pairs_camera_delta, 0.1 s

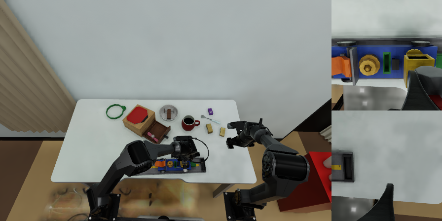R 366 181 923, 1 47 88, 100 -9 4, 74. L 98 254 967, 0 42 91, 100 -3 1, 28. Camera 1065, -1 -57 -82

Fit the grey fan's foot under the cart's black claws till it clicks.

R: position x=+0 y=+0 z=+0 rotation rx=+0.0 ry=+0.0 rz=-0.1 grip=+1 | L: position x=-1 y=+5 z=+5 rotation rx=-0.1 ry=+0.1 rz=+0.2 grip=-28
